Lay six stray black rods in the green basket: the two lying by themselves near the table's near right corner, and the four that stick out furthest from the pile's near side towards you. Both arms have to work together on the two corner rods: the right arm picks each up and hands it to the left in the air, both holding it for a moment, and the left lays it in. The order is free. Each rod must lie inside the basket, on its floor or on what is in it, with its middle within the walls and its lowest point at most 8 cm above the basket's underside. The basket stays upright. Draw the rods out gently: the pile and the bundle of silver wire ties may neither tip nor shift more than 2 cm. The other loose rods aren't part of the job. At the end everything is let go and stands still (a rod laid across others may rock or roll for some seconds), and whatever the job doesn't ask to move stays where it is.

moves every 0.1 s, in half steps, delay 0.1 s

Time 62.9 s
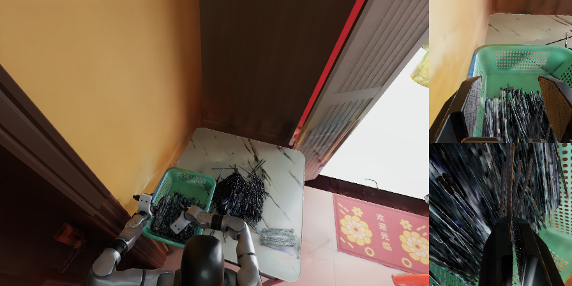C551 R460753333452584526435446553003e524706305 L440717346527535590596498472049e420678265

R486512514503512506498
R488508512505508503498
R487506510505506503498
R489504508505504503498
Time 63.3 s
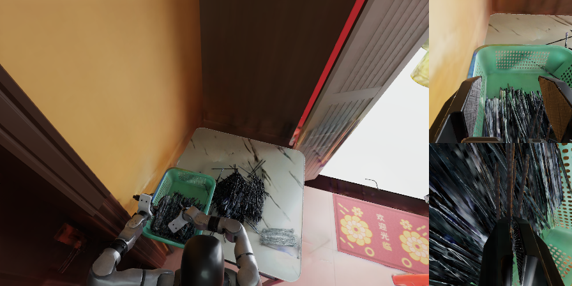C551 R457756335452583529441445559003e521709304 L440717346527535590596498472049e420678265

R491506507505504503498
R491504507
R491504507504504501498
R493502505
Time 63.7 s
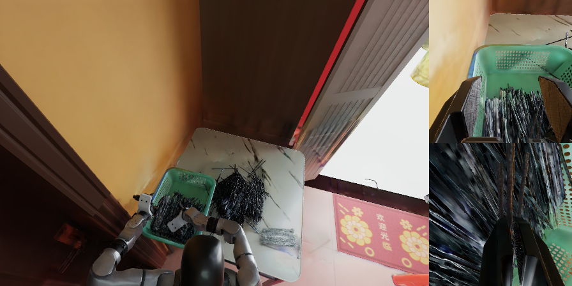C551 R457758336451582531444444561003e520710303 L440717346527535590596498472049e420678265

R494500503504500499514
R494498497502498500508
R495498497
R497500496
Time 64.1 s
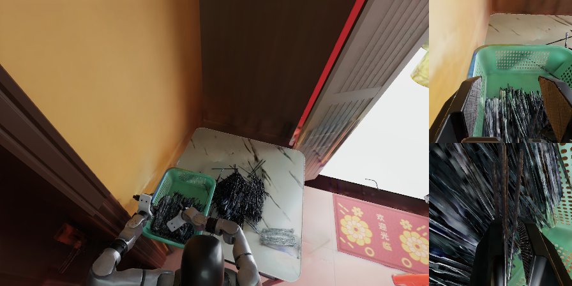C551 R456758337451581533446442561011e519710303 L440717346527535590596498472049e420678265

R495498497
R497498496
hold
R497498496
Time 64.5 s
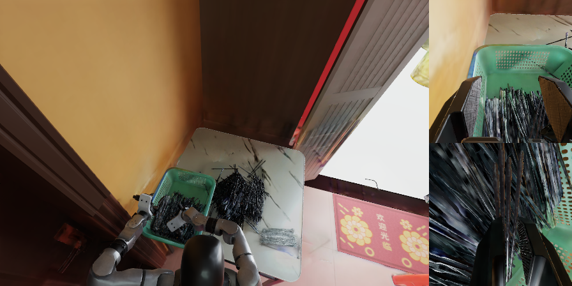C551 R456758336451581533445443560011e519710303 L440717346527535590596498472049e420678265

hold
hold
hold
hold
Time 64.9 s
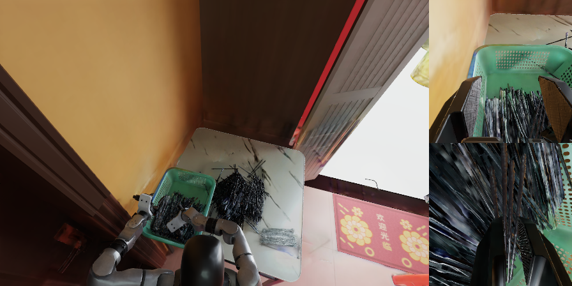C551 R456758336452581532444443561010e519710303 L440717346527535590596498472049e420678265

hold
hold
hold
R517466494502492498500
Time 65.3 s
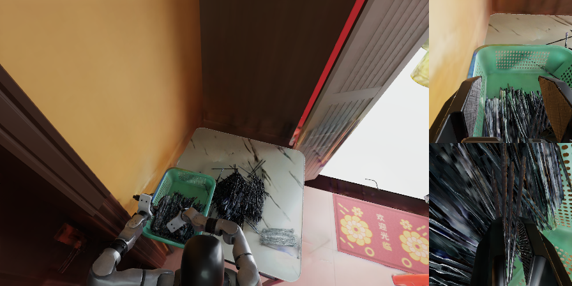C551 R456758336451581532444443560010e520710303 L440717346527535590596498472049e420678265

R537432487501486494500
R552434470501482492500
R554456452499482494500
R548474453497484494500
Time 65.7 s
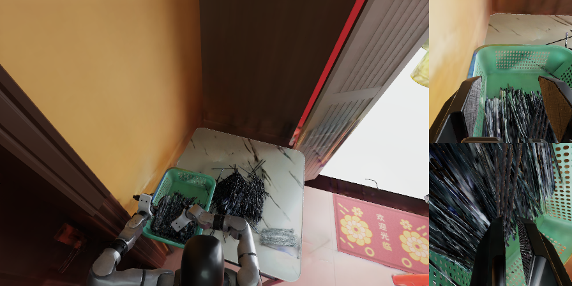C551 R463749334453583530438444555010e528705306 L440717346527535590596498472049e420678265

R552486454499486494500
R558496453499488494500
R565500448499488494500
R540498466499490496500
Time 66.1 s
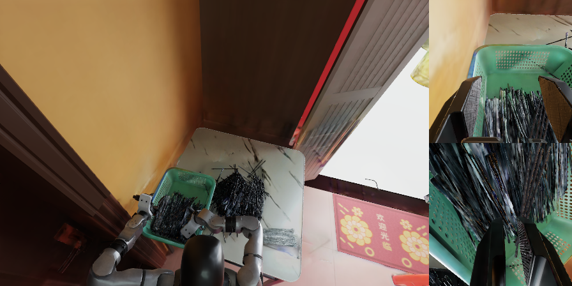C551 R476747325454585525431448550010e540703305 L440717346527535590596498472049e420678265

R540496466499490496500
R549498463501488496500
R567500456501488494500
R540500468501490496500
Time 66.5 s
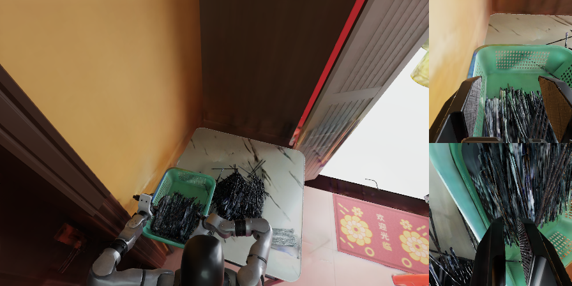C551 R484747320455586524427449546010e549702303 L440717346527535590596498472049e420678265

R540500466499488496500e541502476
R551504463499488496500e552500466
R565500459501488494500
R557516460503482494500
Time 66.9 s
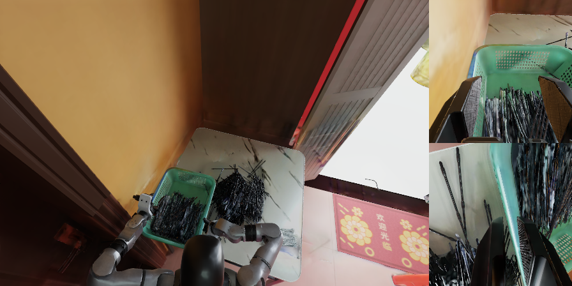C551 R493748314457588521423452542010e558701298 L440717346527535590596498472049e420678265

R553536462503480494500
R539538472501484494500
R524550485499486494505
R511564494499488494505
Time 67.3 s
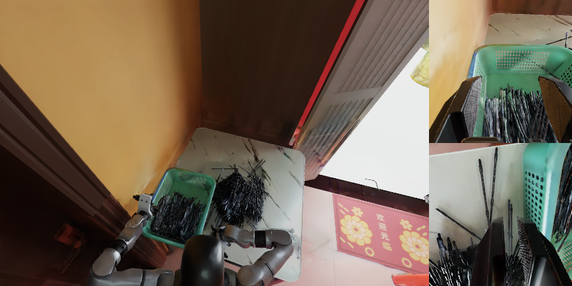C551 R502753308457589518417454532012e565701292 L440717346527535590596498472049e420678265

R514576500499492492500
R512552500499494494500
R506542503
R499540504
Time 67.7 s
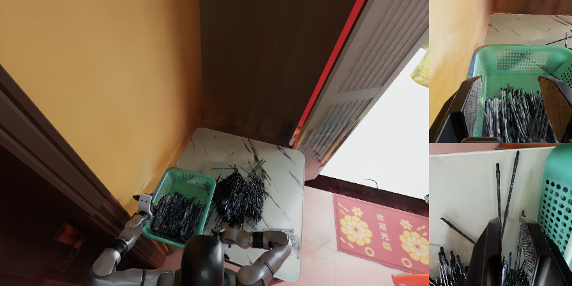C551 R503762309459590516415456529015e564704292 L440717346527535590596498472049e420678265

R496542503
R501534504500500498500
R502528502
R502524502
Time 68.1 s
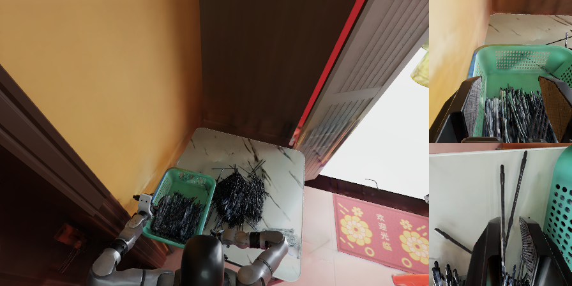C551 R501768309459590516415456528015e562708293 L440717346527535590596498472049e420678265

R502522500
R502518500
R502518498
R502518498497500496500
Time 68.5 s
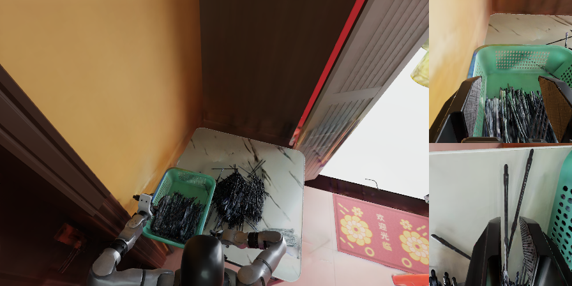C551 R501771310459590516415456527015e560709293 L440717346527535590596498472049e420678265

R502518498
R504512497e499512494
R506508499e503510494
hold
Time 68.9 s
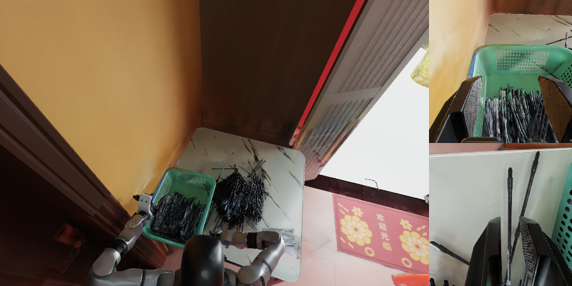C551 R501773310460590515414457527015e560711294 L440717346527535590596498472049e420678265

hold
hold
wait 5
R498506500502498500500
R496514501
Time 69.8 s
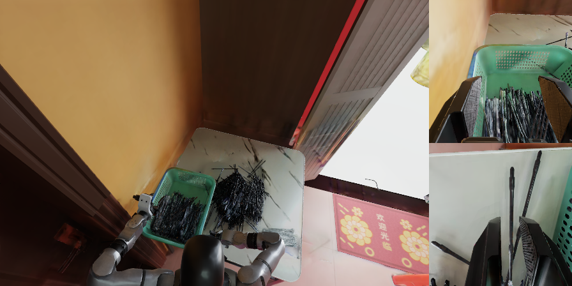C551 R501773310460590515414457528015e560712293 L440717346527535590596498472049e420678265

R494518501
R494518501
R492518503
R492518503
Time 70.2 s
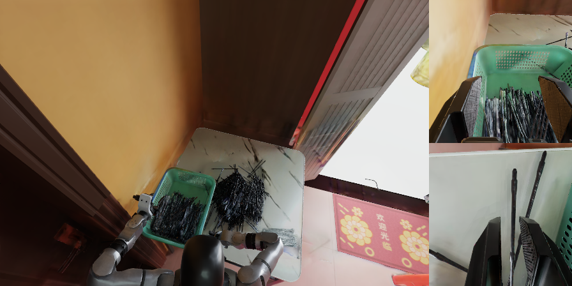C551 R499776311459590516414456527015e558713293 L440717346527535590596498472049e420678265

R498516500499498496495
R498508500500498498495
R502506498500498498487
R502506498500500498490
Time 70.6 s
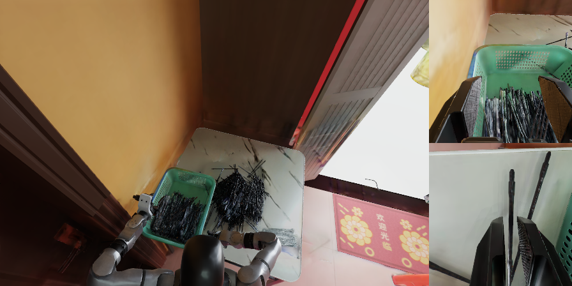C551 R499777311460590516414457526008e557714294 L440717346527535590596498472049e420678265

R501504496
R501504496
R501504494
R501488480484494504496
